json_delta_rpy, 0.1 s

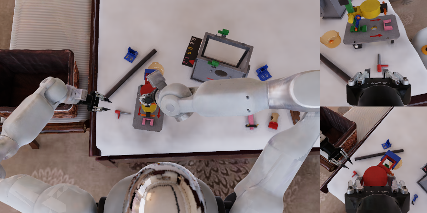R 431 42 277, 40 29 -87, 58 -82 -1, 64. L 445 225 60, 4 -58 -81, -98 12 -14, 31. Camera 51 11 1278, 31 -1 -95, 0 -100 1

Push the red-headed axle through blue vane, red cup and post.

{"right": {"grip": 0.22}, "left": {"position": {"x": -1.2, "y": 2.4, "z": -4.8}, "rotation": {"roll": 0.3, "pitch": 1.5, "yaw": 0.1}, "grip": 0.31}}
